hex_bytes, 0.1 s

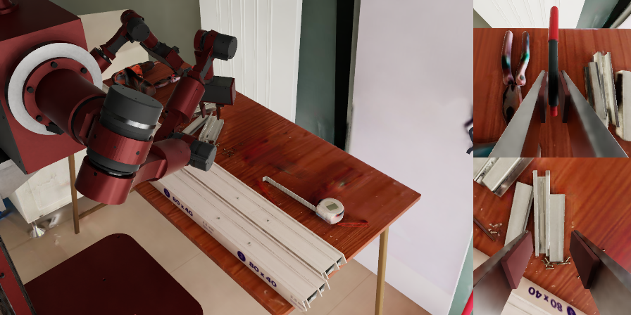R -78 792 1230, 5 97 25, 98 0 -21, 41. L -211 791 1520, 43 82 38, 66 -1 -75, 11. Camera 873, 0 62 79, 100 0 0

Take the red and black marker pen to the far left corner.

8008008008008008008D47D27D087E80A8027EDFFF
